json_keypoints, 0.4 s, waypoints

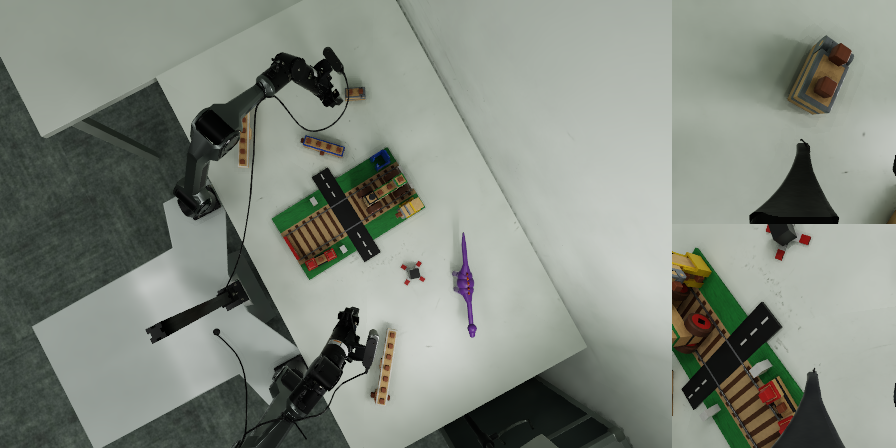R 241 -208 195, 46 18 -87, -53 -73 -43, 47. L 501 383 82, 44 -25 -86, 2 -96 29, 55. Camera 294 -5 1331, 2 4 -100, 88 -47 0
{"right": {"points": [185.1, -229.3, 299.0, 258.8, -183.4, 209.6, 222.9, -232.4, 180.3]}, "left": {"points": [448.9, 413.6, 185.9, 502.1, 347.3, 93.3, 500.3, 418.9, 71.2]}}

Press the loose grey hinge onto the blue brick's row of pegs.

{"right": {"points": [185.1, -229.2, 299.0, 258.9, -183.2, 209.6, 222.8, -232.7, 180.1]}, "left": {"points": [484.5, 408.2, 175.1, 525.2, 348.8, 71.9, 552.7, 419.3, 70.0]}}
